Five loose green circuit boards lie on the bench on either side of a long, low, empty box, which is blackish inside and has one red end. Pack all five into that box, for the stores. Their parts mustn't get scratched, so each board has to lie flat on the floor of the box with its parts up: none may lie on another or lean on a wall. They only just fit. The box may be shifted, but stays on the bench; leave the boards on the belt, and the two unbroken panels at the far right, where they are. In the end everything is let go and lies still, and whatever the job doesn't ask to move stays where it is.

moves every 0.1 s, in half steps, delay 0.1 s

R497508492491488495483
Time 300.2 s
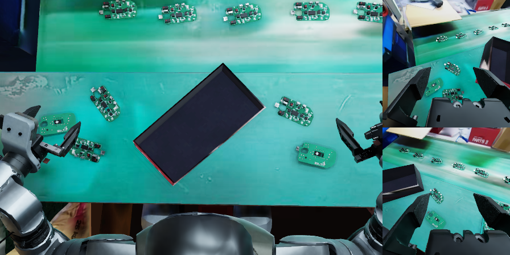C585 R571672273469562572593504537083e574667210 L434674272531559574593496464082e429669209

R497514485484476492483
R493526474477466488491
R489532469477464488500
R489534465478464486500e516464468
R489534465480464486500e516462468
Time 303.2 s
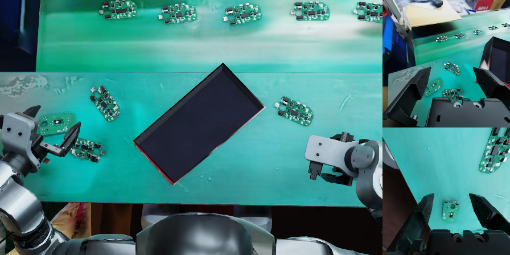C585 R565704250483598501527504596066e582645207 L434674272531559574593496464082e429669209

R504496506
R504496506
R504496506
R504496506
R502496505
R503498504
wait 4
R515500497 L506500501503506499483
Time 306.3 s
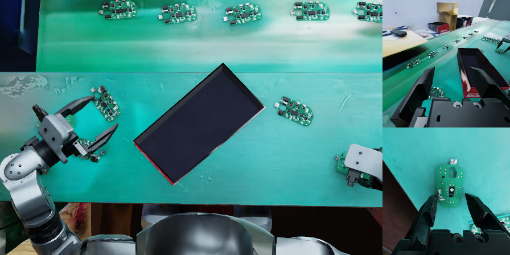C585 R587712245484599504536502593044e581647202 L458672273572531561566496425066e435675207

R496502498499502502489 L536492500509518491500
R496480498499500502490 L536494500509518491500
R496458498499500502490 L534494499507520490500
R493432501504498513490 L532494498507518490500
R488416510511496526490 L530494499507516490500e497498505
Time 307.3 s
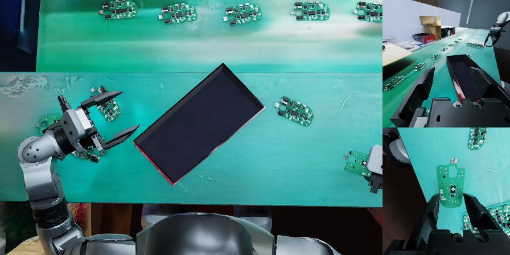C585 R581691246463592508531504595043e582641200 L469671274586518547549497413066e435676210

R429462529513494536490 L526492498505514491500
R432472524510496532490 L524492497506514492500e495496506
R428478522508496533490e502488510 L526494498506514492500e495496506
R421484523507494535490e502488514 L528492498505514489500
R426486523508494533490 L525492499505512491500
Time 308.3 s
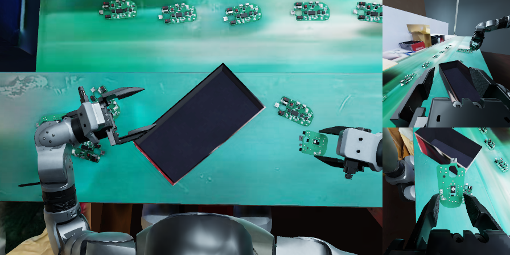C585 R552683258426565514520501598043e583641206 L478671274594507532532497405066e437677215

R427488516502496535490 L525490499505514489500
R427492516500496536490 L525490499505512489500
R423490519500494536490 L525490499505514489500
R428490517500494531490 L523490498505514491500
R427492515497494532490 L523490498505514491500e498496517
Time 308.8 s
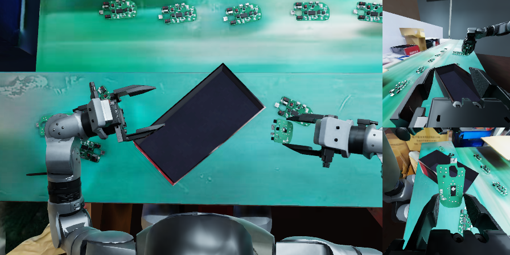C585 R535680264412545513515500599043e582649212 L483670274597501524524497403066e437677218

R425490515498494535490 L526492498505514491500e498496517
R427490515499492533490 L523490498505512491500
R429490515500492531490 L525488499505512489500
R426490521500492531490 L525490499504514488500
R430492518499492529490 L523490498503514490500
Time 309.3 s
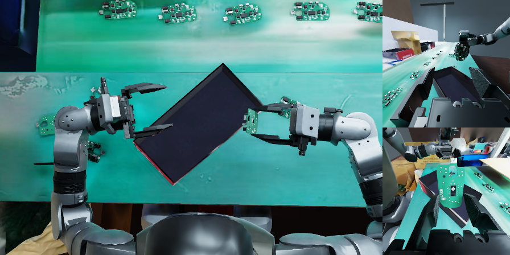C585 R519677269403522509510501600043e577660219 L487670274599495516516497401066e438677222

R435492516498494526490 L521492499504512493500
R441492515499494524490 L519490498504510493500e499494515
R446490513500494522490 L519490498504510493500e496492516
R454492510502494519490 L517490497504510493500
R465492507502494514490 L514488498504508493500
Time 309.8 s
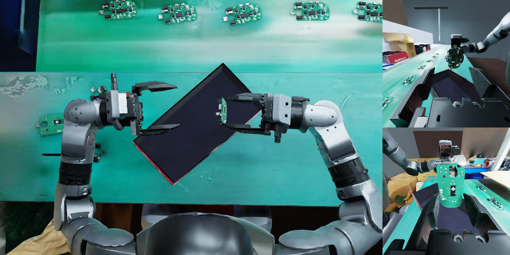C585 R507676273400505506506503600043e570669226 L491670274599492509508497400066e439677225

R470492505502494514490 L512488499504506493500
R474490502503494517490 L510488498504508493500
R475490501503494517490 L510488498504508493500
R479490501502494514490 L507488499504506493500e494490512
R480488499503494513490 L507488499504506493500e492490512
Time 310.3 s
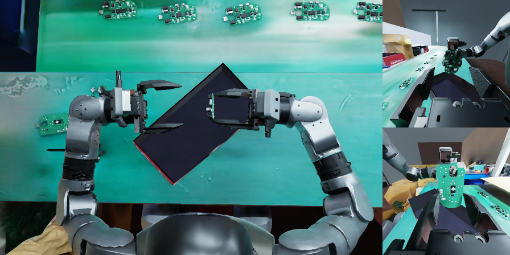C585 R503676275400495505505504600043e565673228 L492670274599490505505497400066e440677227

R480488499503494513490 L507486499504506493500
R479488498503494513490 L509486500504506493500
R480490499503494513490 L507488499505506496500
R486490497503494508490 L504488500505504496500
R488490496504494506490 L503488499505502496500
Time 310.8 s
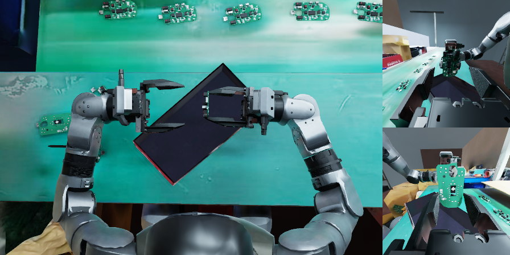C585 R500676275401489504504504600043e562675229 L493670274599488503503497400066e439676228

R491488495503494504490 L503486499505502496500
R491488495503496504490 L503486499
R492488494 L503488499
R492490494 L503488499
R492490494 L503488499
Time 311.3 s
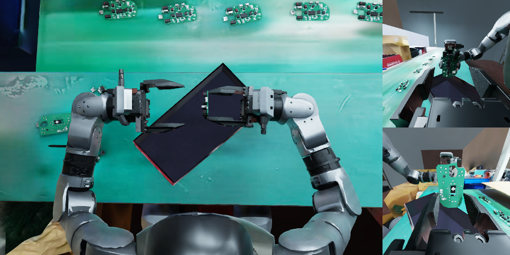C585 R500675275401488504503503600043e561675230 L493670274599488503503497400066e439676228

R492490494 L504486500
R492490494 L505486498
R492490494 L503488499
R492490494 L503490499
R492490494 L503492499
R493492496 L503492499
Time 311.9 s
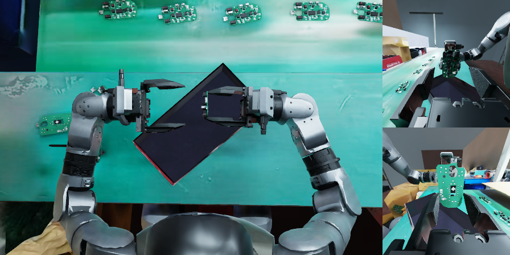C585 R500675275401488503502503600043e561675230 L493670274599487502502498400066e439676228

R495492497 L503492499
R496494498 L502492501
R496496498 L502492501
R497496501 L503492499
R497496501 L503490499
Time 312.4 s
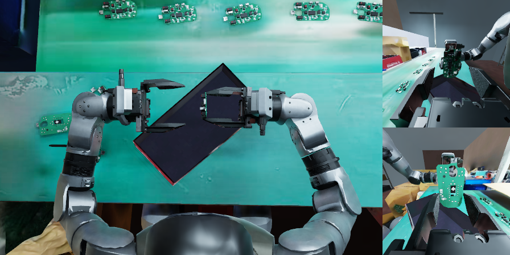C585 R499674275401488502501502600043e561675230 L493670274599487502502498400066e439676228

L503490499
L503490499
L503492499
L501492498
L502492501
L502492501
L502494501
L500494500
L500494500
L523486498506500501500
L547480495511500505500
L554484496509500505500
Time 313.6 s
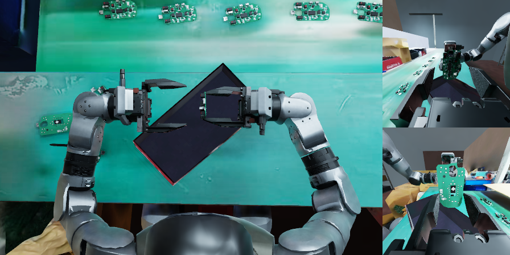C585 R499674275401487502501502600043e561675230 L496667274599487502502501400066e440676228

L547496497505502503500
L531500500
L525502499
L514500498501500503467
L509498500502500501467
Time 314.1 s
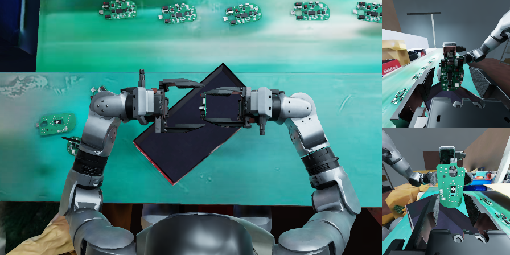C585 R499674275401487502501502600043e561675230 L503667273599488501502502400052e442677230

L504498500502500501480
L504498497502502501490
L503498499502502501490
L503498499502502501490
L504498497
L504498497
L504498497
L504498497
R500500500500500500523
R500500500500500500523
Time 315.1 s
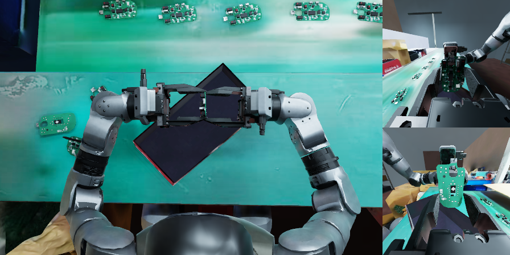C585 R499674275401487502502502600050e561675230 L503667274599488502502502400043e442677230

R501500498500500500515
hold
hold
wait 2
R512502499 L495500502
R525502499 L488500501
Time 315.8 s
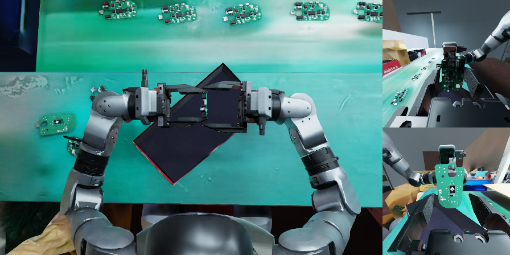C585 R499674275401487502502503600065e563674230 L504667273599488501501503400043e441676231

R545504500499504484500 L479500501499506515490
R557504502498508468500 L471500503501512530490
R558504500497510458500 L470502501500518536490
R555504501497510458500 L475506496500520536490
R557506502497512458500 L479518494499518538490
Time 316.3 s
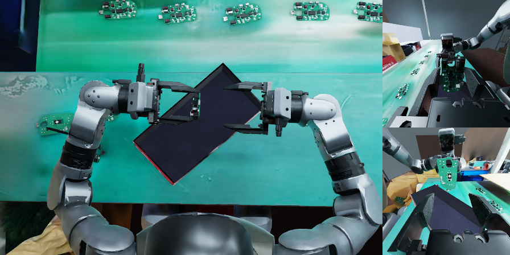C585 R511676275401510507507503600065e571667227 L499667273599508490490504401043e438670235

R558508505497512458500 L481524493501518541490
R558512505494514459500 L486528493503518542490e482454527
R557516507494514459500 L490530493504518540490e486452527
R557518507492514458500 L493532492507518539490
R558520509493514456500 L498530490508518538490
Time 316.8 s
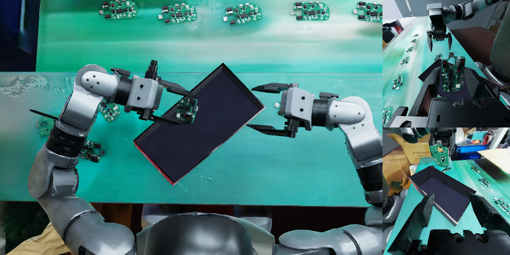C585 R523680275410542513516504599065e578656224 L496672271589538476473503404043e435661242

R560526510492514453500 L496530494511518539490
R560528510492514453500 L496528494511518539490
R560530510491514455500 L498528495514518539490e505458525
R559534508490514454500 L501528494514516539490e507456526
R558536509488514453500 L502530492515518537490
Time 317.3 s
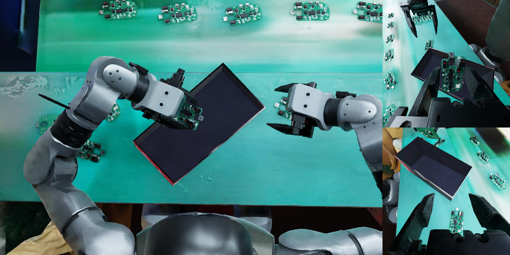C585 R535685276430570516526504597065e581647225 L496677269568566469456503410043e437653248

R560540510488514453500 L504530493515518537490
R558546509486516452500 L504530497519516537490
R557548507486516452500 L502526496520516535490e519462523
R543534504490512466500 L500518500513510522490e511464514
R532534503492510471500 L499516502511508517490
